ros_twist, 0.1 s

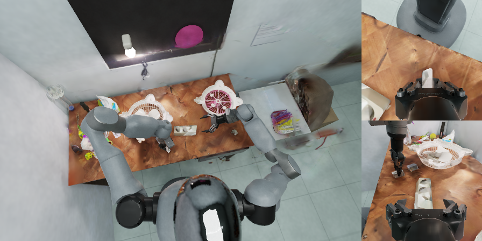R 450 -88 111, -1 82 -58, 100 1 0, 90. L 321 141 18, -15 -3 -99, -53 85 6, 24. Camera 48 44 1239, 36 0 -93, -4 -100 -2

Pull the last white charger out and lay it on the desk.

right_twist: {linear: {x: 0.000, y: 0.000, z: 0.000}, angular: {x: 0.00, y: 0.00, z: 0.00}}
right_gripper: {position: 0.090}
left_twist: {linear: {x: 0.002, y: -0.003, z: 0.004}, angular: {x: 0.00, y: 0.00, z: 0.00}}
left_gripper: {position: 0.046}
